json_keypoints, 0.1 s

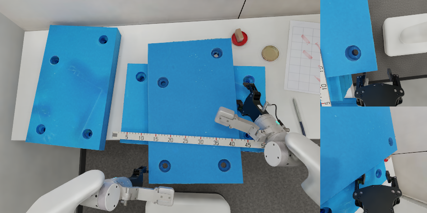R 643 -191 145, 74 20 -64, 67 -23 70, 61. L 356 140 121, -2 -25 -97, -100 8 0, 62. Camera 460 4 894, 19 11 -98, 0 -99 -11
{"right": {"points": [554.2, -215.1, 222.3, 615.4, -181.9, 116.5, 670.2, -200.5, 173.6]}, "left": {"points": [358.6, 170.3, 236.9, 315.4, 143.1, 120.7, 397.4, 136.5, 120.9]}}

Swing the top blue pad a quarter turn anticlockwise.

{"right": {"points": [558.5, -205.9, 222.0, 618.1, -168.2, 116.6, 673.9, -181.6, 175.3]}, "left": {"points": [342.0, 150.0, 238.8, 298.5, 119.0, 123.8, 380.3, 113.8, 123.5]}}
